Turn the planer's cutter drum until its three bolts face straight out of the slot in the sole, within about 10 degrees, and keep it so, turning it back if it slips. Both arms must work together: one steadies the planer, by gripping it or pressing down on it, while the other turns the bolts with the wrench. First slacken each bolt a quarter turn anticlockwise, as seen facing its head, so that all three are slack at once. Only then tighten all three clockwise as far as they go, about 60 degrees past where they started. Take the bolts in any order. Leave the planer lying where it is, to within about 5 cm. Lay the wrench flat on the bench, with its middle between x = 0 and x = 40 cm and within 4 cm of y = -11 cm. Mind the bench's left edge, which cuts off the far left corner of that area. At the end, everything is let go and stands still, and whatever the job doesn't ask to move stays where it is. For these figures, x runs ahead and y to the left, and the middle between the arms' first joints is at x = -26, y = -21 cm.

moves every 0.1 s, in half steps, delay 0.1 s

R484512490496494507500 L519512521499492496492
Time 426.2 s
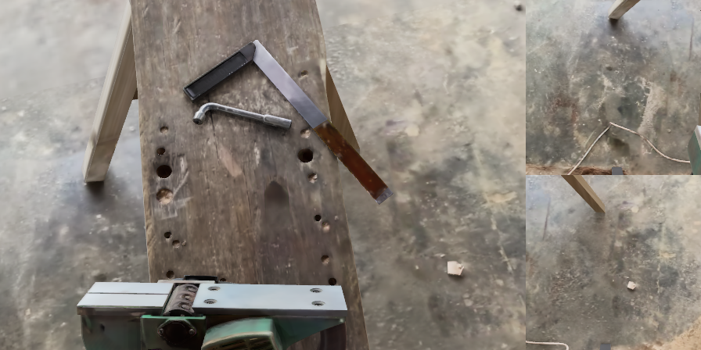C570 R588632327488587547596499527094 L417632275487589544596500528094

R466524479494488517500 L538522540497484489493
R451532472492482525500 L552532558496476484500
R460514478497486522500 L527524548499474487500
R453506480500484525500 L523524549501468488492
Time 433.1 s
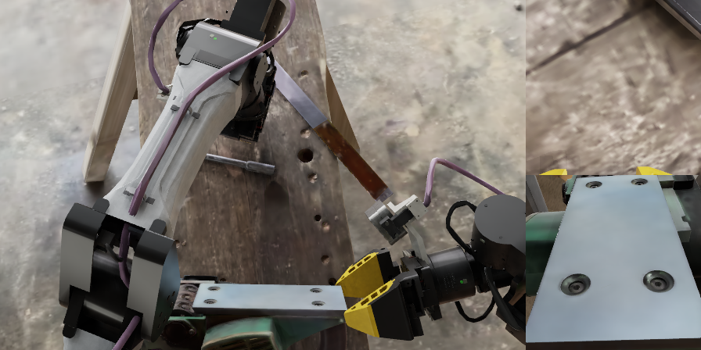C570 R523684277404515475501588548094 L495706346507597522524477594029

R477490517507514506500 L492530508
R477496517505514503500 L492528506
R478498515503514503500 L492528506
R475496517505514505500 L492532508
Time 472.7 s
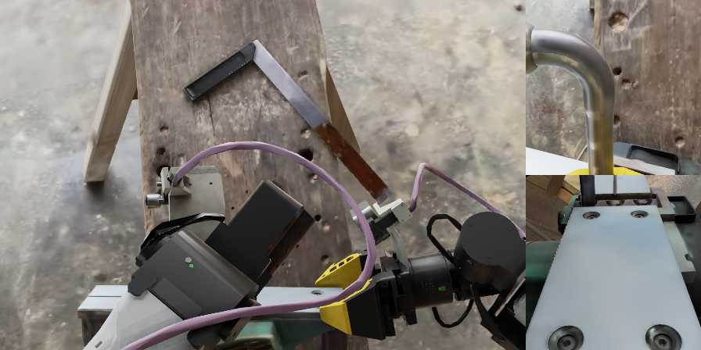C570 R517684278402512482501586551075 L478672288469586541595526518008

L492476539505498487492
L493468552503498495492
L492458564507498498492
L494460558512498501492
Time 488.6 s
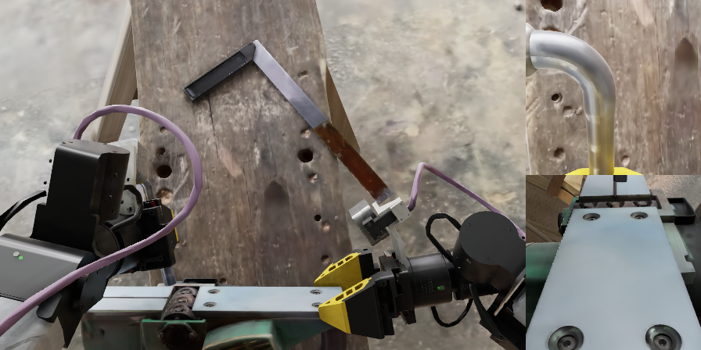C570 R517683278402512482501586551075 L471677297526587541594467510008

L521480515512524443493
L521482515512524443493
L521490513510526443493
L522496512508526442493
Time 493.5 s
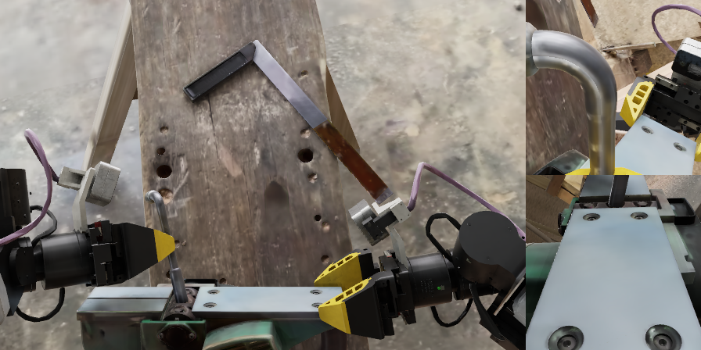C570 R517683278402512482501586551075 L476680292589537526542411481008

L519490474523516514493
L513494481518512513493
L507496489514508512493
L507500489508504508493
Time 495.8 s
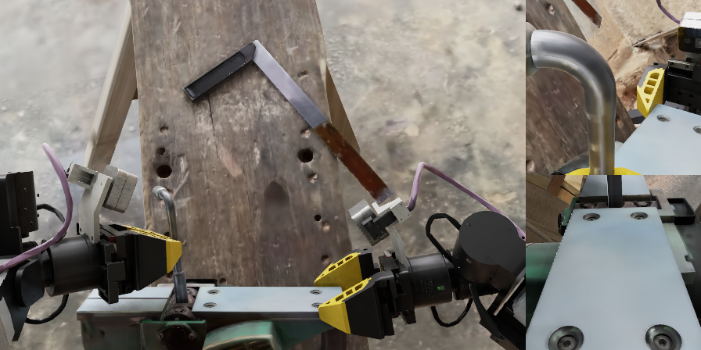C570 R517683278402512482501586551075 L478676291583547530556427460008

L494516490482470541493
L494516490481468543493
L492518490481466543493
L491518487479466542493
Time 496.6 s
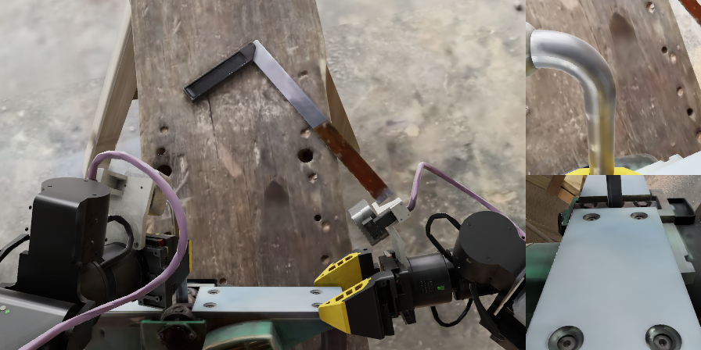C570 R517683278402512482501586551075 L478676291541579546591463481008

L485518486483464545493
L483516486483464545493
L483516486483462545493
L482514487483462545493
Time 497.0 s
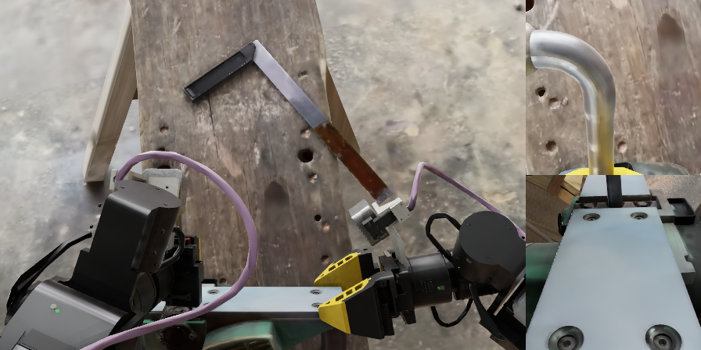C570 R517683278402512482501586551075 L478676291515586548599486496008

L484506496491476520493
L486498505498490493493
L487488521499498485493
L489478538499500487493
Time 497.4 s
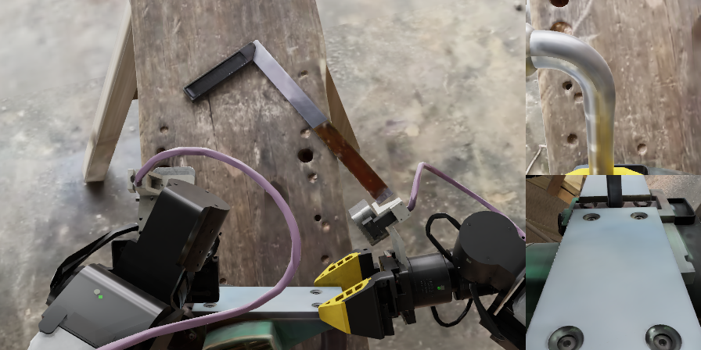C570 R517683278402512482501586551075 L478677291502588547600496504008

L492470550501500494493
L493460562
L491458555509500498493
L491456551515500499493
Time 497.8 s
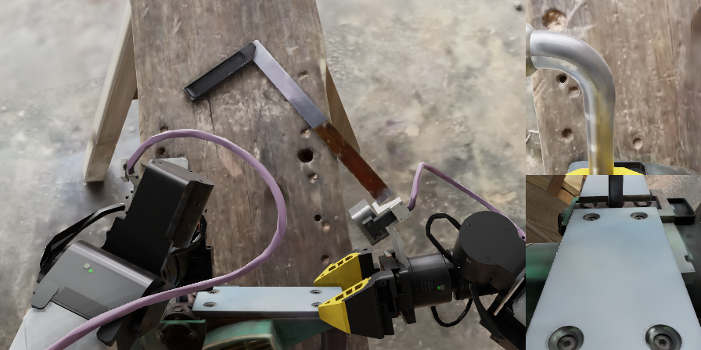C570 R517683278402512482501586551075 L477677292505591540600493505008

L491460543517498498493
L498466543517498498493
L499466545517498496493
L501466546517498496493
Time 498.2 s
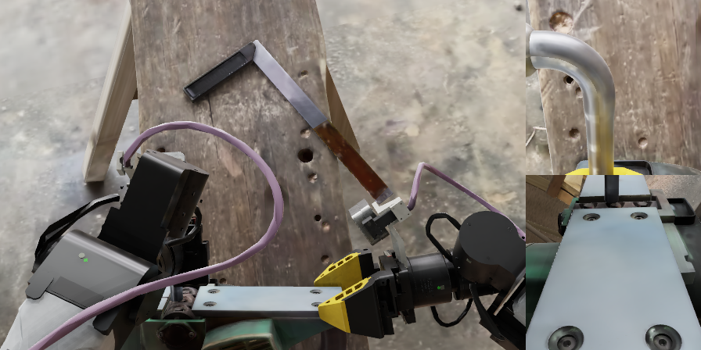C570 R517683278402512482502586550075 L476676293504592539600494505008

L502468544517498496493
L502480533513498497493
L501492521509500498493
L499498512
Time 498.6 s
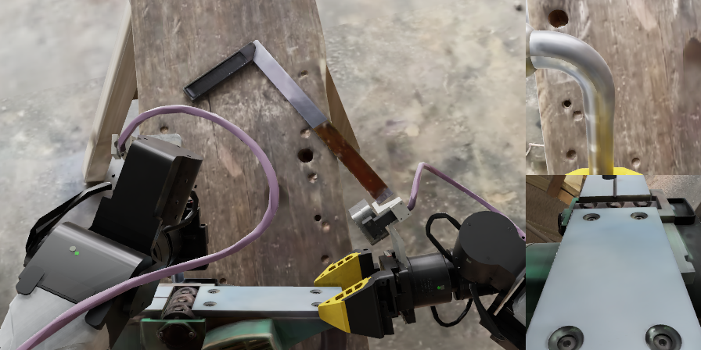C570 R517683278402512482502586550075 L476672297506589545600492505008

L501498506
hold
hold
hold
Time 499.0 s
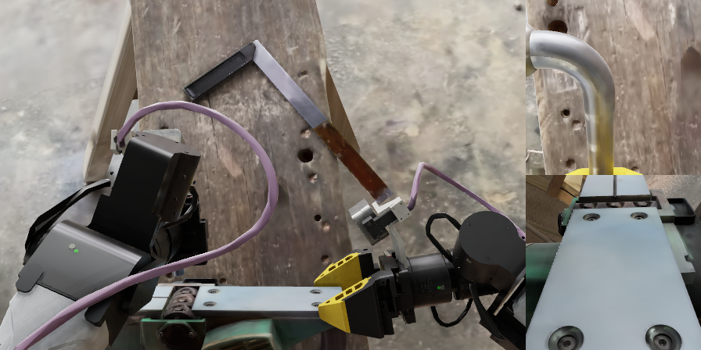C570 R517683278402512482502586550075 L476672299506589546600491504008

hold
L498506500499502485493
L495512503499504471493
L493518502498508458493
L499520496498512450493
L512514495499516446493
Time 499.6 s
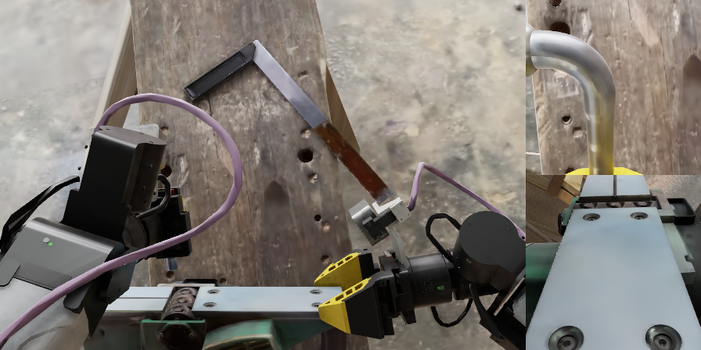C570 R517683278402512482501586551075 L472675300514588545598481507008

L521506497502518443493
L525502498504520441493
L525506498502520441493
L528512496498520440493
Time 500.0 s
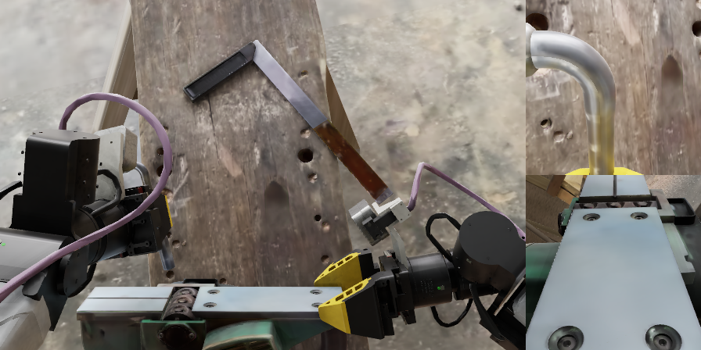C570 R517683278402512482501586551075 L470678301536582544590458506008

L528516496496522439493
L529520493494522439493
L529518491494522439493
L530514487495522443493
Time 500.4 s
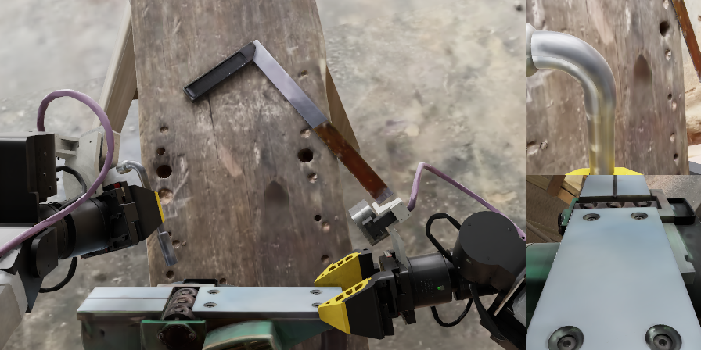C570 R517683278402512482501586551075 L470682303557572540577437504008

L529508482498520450493
L528502478500518459493
L527500476498516465493
L525502473497514468493
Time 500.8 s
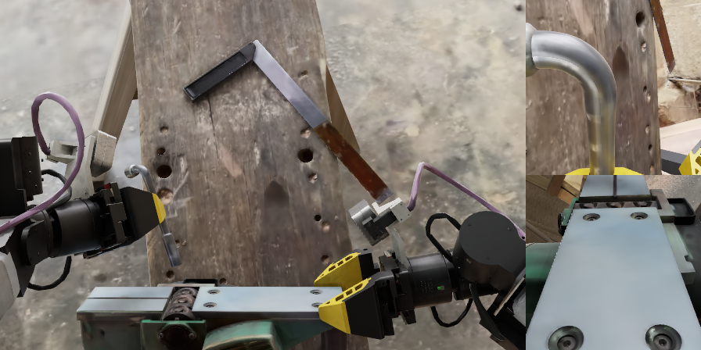C570 R517683278402512482501586551075 L471685304571561536565424502008

L522508470495514470493
L518508469495512472493
L517504473496510476493
L516498475498508481493
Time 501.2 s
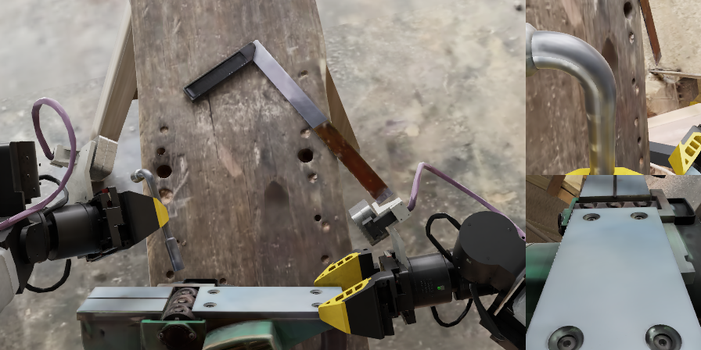C570 R517683278402512482501586551075 L471687303576555533558419501008

L518494478498508483493
L515494479498508485493
L515494479497506487493
L515494479495506486493
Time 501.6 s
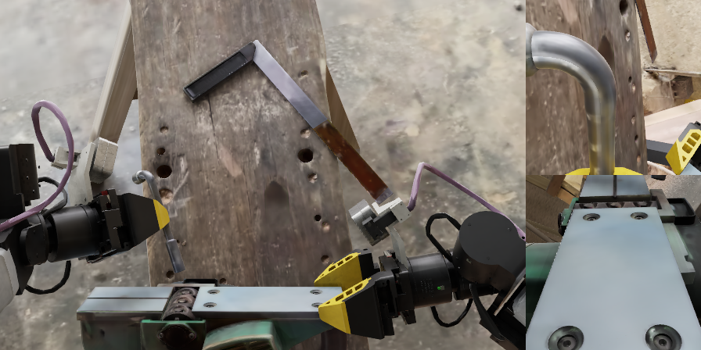C570 R517683278402512482501586551075 L472687302578553533557418499008

L513496481495506488493
L510496486496504491493
L507498489498502493493
L504500493
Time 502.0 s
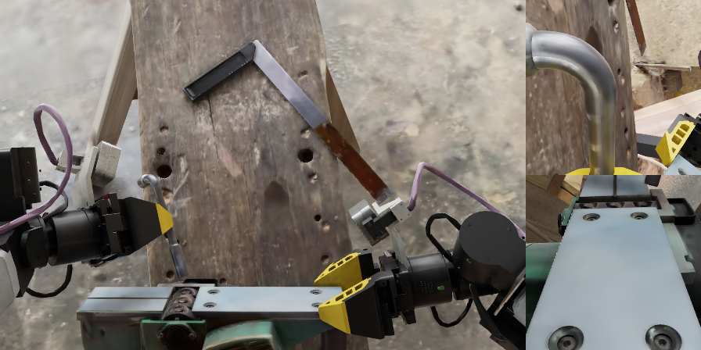C570 R517683278402512482501586551075 L473686301581550531553415499008

hold
hold
hold
hold
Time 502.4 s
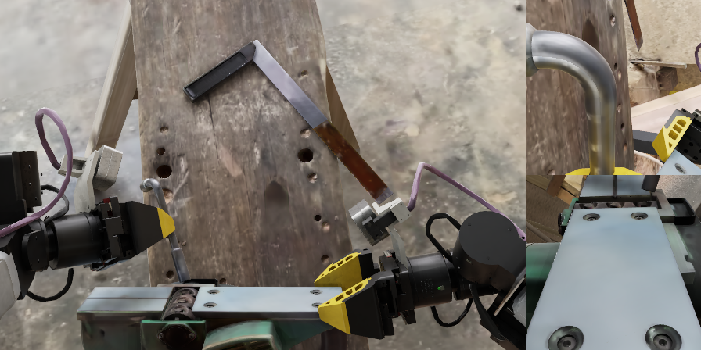C570 R517683278402512482501586551075 L474686300582549530552414499008

L499502496
L499504489
L498506483
L498506483
L499500485506500501493
L502504484
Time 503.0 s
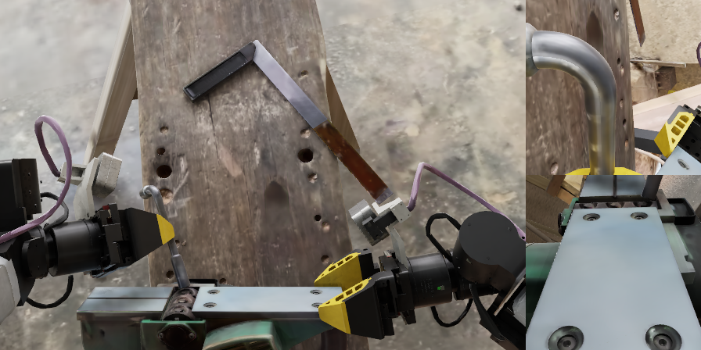C570 R517683278402512482501586551075 L474688298582548530551414500008

L502506482
L502508482
L503512480495500503493
L503514480491500504493
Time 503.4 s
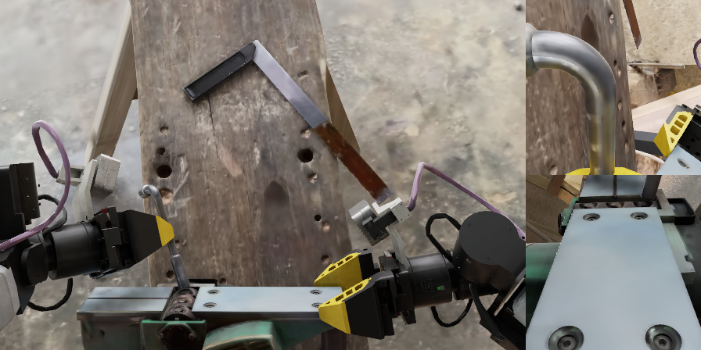C570 R517683278402512482501586551075 L474687298582547532551414497008

L504520474487502503493
L505524470483502504493
L513516462480504499493
L521508458477506492493
L526500453474506487493
L533490448471508483493
